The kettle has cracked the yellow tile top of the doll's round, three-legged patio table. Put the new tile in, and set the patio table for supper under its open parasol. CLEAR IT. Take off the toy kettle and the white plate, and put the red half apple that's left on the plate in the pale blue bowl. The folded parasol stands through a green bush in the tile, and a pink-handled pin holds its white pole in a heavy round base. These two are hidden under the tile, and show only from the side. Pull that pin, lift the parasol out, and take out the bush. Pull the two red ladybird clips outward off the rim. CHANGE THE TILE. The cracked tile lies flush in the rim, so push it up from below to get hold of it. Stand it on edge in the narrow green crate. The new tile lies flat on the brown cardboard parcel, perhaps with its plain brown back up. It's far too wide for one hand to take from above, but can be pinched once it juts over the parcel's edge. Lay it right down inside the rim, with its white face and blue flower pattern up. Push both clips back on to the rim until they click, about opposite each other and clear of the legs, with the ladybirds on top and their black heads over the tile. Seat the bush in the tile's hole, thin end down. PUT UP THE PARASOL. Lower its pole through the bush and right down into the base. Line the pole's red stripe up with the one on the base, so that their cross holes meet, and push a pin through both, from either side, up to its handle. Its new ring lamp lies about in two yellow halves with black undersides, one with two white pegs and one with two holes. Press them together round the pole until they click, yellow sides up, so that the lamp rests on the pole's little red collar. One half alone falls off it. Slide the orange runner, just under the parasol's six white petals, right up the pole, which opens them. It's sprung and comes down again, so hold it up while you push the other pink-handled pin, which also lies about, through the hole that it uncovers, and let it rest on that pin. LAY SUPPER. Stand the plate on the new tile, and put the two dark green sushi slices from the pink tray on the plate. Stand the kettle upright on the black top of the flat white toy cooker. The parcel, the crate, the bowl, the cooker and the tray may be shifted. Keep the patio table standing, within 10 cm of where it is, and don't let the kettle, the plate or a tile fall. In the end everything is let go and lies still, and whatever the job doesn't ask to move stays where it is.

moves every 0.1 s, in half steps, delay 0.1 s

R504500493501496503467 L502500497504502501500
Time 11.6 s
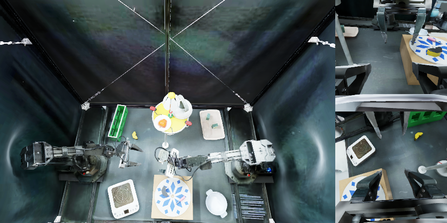C563 R494774304432573509526513596067 L470769312594530487511510599067

R510500485501492506467 L503502495509504501500
R519500472504484512480 L511500491518510502500
R528494458504476519500 L516500487525514502500
R538492439502466526500 L522496481534518503500
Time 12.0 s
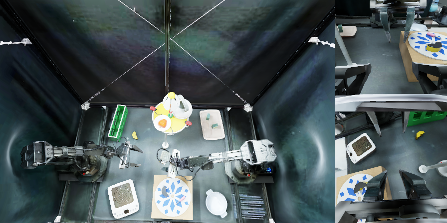C563 R497777302430571506521512597035 L470771311593533485514503599067

R548494428503462528500 L526494479539520502500
R553496427502462530500 L527494477541520503500
R555496424502460530500 L529494478541520503500
R536492449500474522500 L521492487526512501500
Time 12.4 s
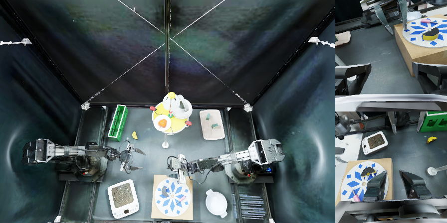C563 R505777292420560491498513599034 L473772307590541482527481594067

R538494451499474519500 L519490489526512498500
R549496444500470522500 L523492487532516499500
R538494453501476517500 L519490489524512499500
R542494451499472519500 L520490484526514501500
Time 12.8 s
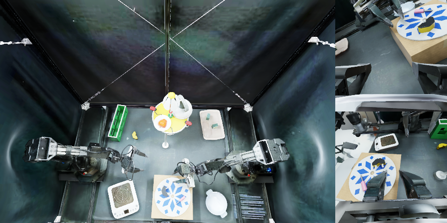C563 R512777284416550478481511598034 L475773304587545482536466587067

R551494448500468522500 L523490484532516499500
R562494443499462523500 L526492479539518499500
R565494445500460522500 L525492476540518500500
R564492447501460520500 L525492476539518499500
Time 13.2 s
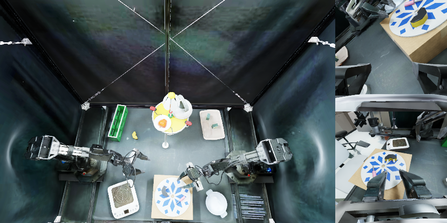C563 R521777276417540462461507592034 L478774301584551483546449573067

R561492452499462519500 L526490479538518501500
R550494464498470513500 L524490478536518500500
R540496472499476509500 L524490478538518501500
R524498485499486504500 L523490477539518499500
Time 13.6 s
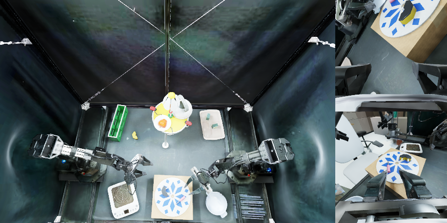C563 R531776268423532444442502581034 L481775296581557485556435551067

R514500493499492502500 L525488476539518499500
R507502497 L525488476540518498500
L525486476540518498500
L524484475543520497500
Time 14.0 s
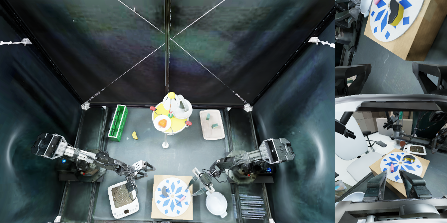C563 R533775266426531440437501578034 L483776292577563489563427527067

L523484477542520499500
L521484476540520498500
L521484476537518498500
L521484476539518499500
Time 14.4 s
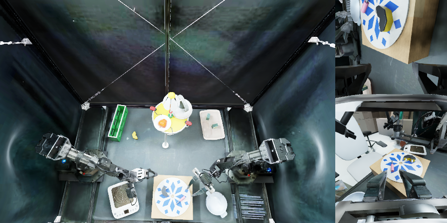C563 R534775266426531440437501578034 L486776288575566496566425498067

L521482476539518499500
L519482474538516501500
L519480474539516499500
L518480473539516499500
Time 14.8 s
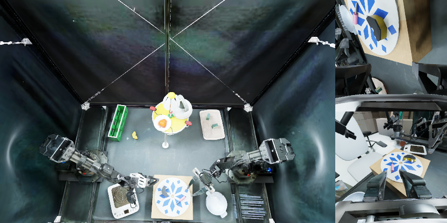C563 R534775266426531440438502578034 L488776284573568503566431470067

L518480473539518499500
L520478473539518499500
L519478474538518497500
L518478473538516497500
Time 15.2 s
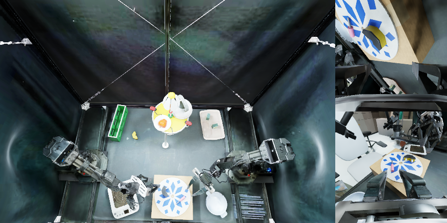C563 R534775266426531440438502578034 L489776279572568512563443446067

L518476473540518498500
L517476471540518498500
L518474473539516495500
L516476472539516495500
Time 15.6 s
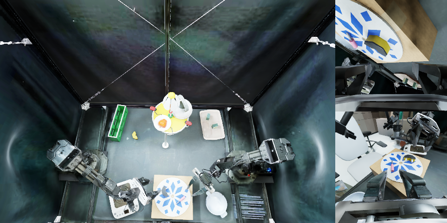C563 R534775266426531440438502578034 L491776275573566520556461427067

L514476471541516496500
L515472474538516497500
L513474477534514496500
L514474483526510493500
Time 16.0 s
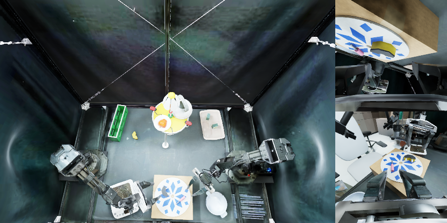C563 R534775266426531440438502578034 L492775270574561528547481414067

L513476484523508494500
L512474482522510496500
L511474483521508494500
L511474488514506493500
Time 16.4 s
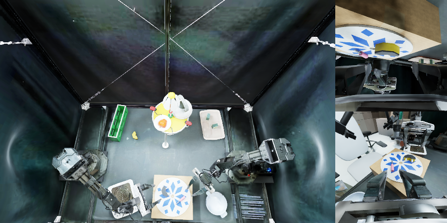C563 R534775266426531440438502578034 L493775267576557532542495409067

L509474489512504493500
L509476494508502496500
L508476496503502495500
L508474498499500494500
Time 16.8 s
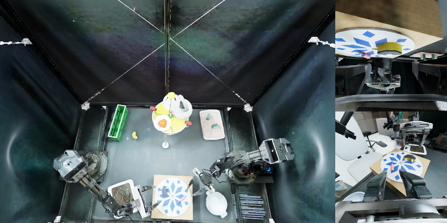C563 R534775266426531440438502578034 L493775266577555534540502408067

L508476498499500494500
L507476497499500494500
L508476498499500494500
L507478500499500494500
L507478500499500494500
L507476497499500494500
L507478497499500494500
L508476498497500493500
L507478500499500494500
L508476498500502493500
L507478500499500494500
L507478500499500494500
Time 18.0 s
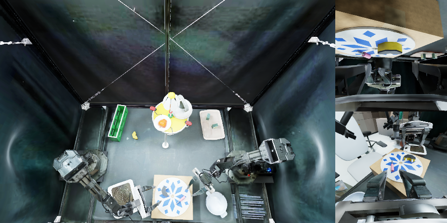C563 R534775266426531440438502578034 L493774266577554534539502408067

L506478502
L507478500499500494500
L507478500499500494500
L507478500499500494500
L507478500499500494500
L506478499499500494500
L507478500497500493500
L507478500499500494500
L507478500499500494500
L507478500499500494500
L509478501497500493500
L511480502497500493500
R498498499 L513484506497500493500
R496496499 L512490511
R494492498501500503500 L513494513
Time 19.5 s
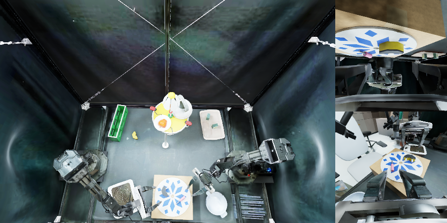C563 R534776266426531440438502578034 L494774265577554533538501408067

R494492498 L511496517502498497500
R492490494 L512498515
R488488492501500506500 L514496514501500496500
R486486488500500507500 L513496513
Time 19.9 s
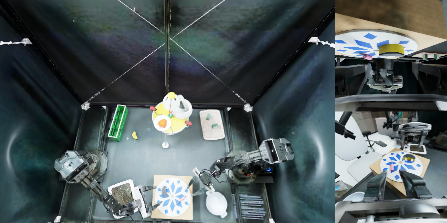C563 R533776266426531441438502579034 L495776265577554533538501408067

R486492486 L513498513501502496500
R486498486 L514498512
R487500484 L513498513
R487500484 L514498514501500496500
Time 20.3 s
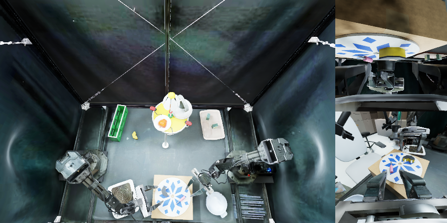C563 R532776266425530442439501579034 L496778266578554531536502407067

R485500483 L514498514
R488502482 L513498513499500497500
R487500484 L514496514
R488502482 L516496513501500496500
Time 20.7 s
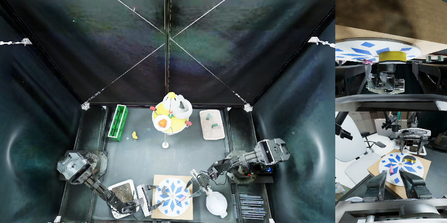C563 R530777264424530442439501579034 L497781266578554530535502406067

R488500482 L516494513
R486500481 L518492512499500494500
R486500481 L522488510497500493500
R486500481 L523486513497498493500
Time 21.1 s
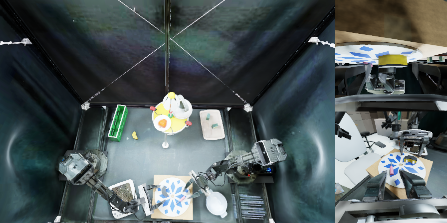C563 R528779263424530442439501580034 L499783267579554530534502406067

R486500481501498503500 L522486510499498494500
R486500481 L522486510499498494500
R488500482 L522484507497500493500
R489502483 L522480507497500493500
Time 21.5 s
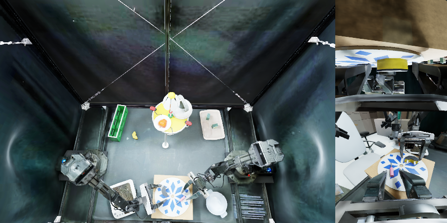C563 R526780261424530442440502580034 L501785268578555530534502406067

R489504483 L519482508498498492500
R491502484 L516480508498498492500
R493504486 L514478507499498494500
R493504488 L513478506
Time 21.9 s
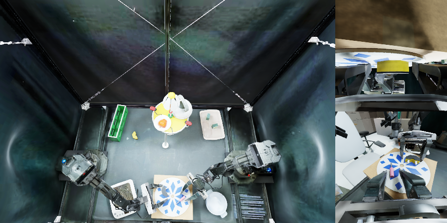C563 R525782260424531442440502580034 L502786268579554529534501406067

R498506489 L512476508499498494500
R499508490 L513476506497498493500
R502508489501498503500 L511478505499498494500
R504506491 L512476508499498494500
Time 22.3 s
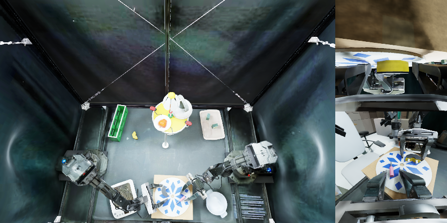C563 R524784260424530442440501580034 L502786268579555529534501406067

R505508489 L512476508499498494500
R506512492 L513476506499498494500
R506510492 L513476506499498494500
R506510492 L512476508500498493500
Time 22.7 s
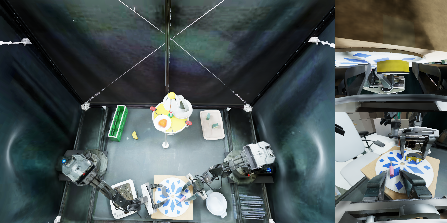C563 R524785260424529443440501580034 L502786268578555529534501406067

R507516493 L510478507499498494500
R500500500500500500500 L500500500500500500500
R500500500
L500494500
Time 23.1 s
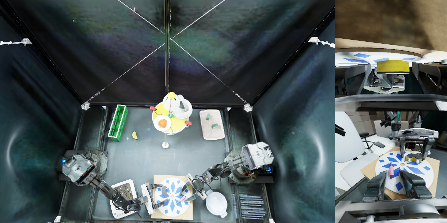C563 R524785260423528442440501580034 L502786268579555529534502406067

L501492503
L502490501
L502490501
R501498498 L502488501
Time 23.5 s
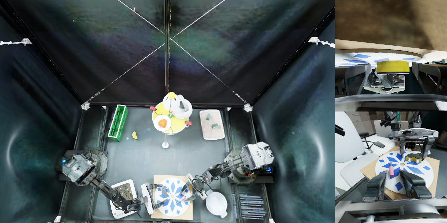C563 R524785260423528442440501580034 L502786268578555529533503406067

R501498498 L503486502
R502498497 L503482502
R501496496 L503482502
R502498494 L503478502
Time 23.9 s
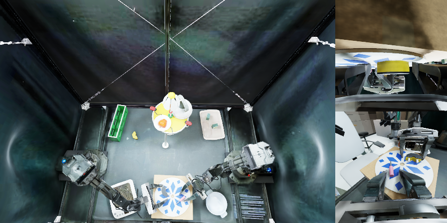C563 R524785260423529443441501580034 L502786268578555530534503406067

R501496496 L505476503
R501496496 L505476503
R502496494 L505476503
R501496496 L506476502
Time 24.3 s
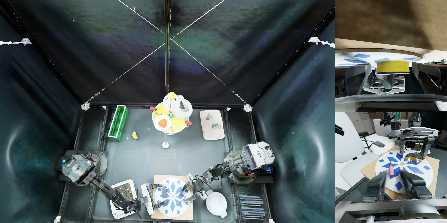C563 R524785260423529443441501581034 L502786268578556530534503406067

R501496496501498503466 L507472504499500494500
R502498494501498503466 L509466504498500492500
R501498496501498503481 L514462507498498489500
R502498494501496503488 L518458509496496488500
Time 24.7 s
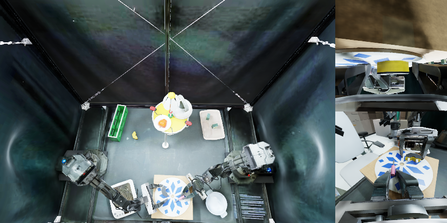C563 R524785260423529443441501581013 L502786268578556530534503406067

R502498494499496502488 L521458509496498488500
R501498496501498503488 L522460510496498488500
R501498496 L521460509495498489500
R499496497 L519464508497498491500
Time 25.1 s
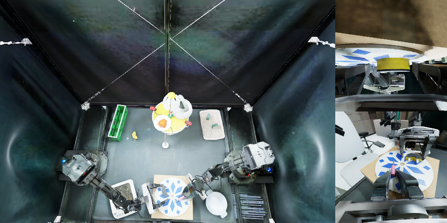C563 R524785260423529443441501581013 L503785268579554529534502406067

R500488493 L517464507498498492500
R496476495 L514466504498498492500
R497462498 L513468506498498492500
R494448501498500506490 L512470508497498493500
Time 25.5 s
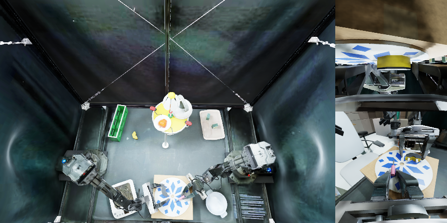C563 R524784260423530443441502581013 L504784268579554529534501406067

R496452528498510506490 L512470508497498493500
R496462553499518504490 L511472505497498493500
R495478576501524503490 L511468505498498492500
R496488586501528503490 L510468507498498492500
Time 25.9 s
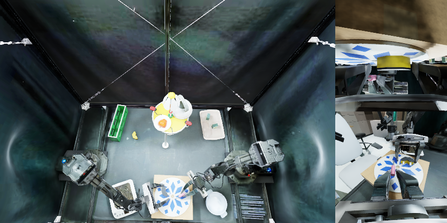C563 R524778265420529448446501584013 L504784269579554529534501406067

R497496584501528503490 L510468507498498492500
R495504583501528503490 L511470505498498492500
R493510582502528501490 L511468505497498493500
R494514585500530500490 L511468505497498493500
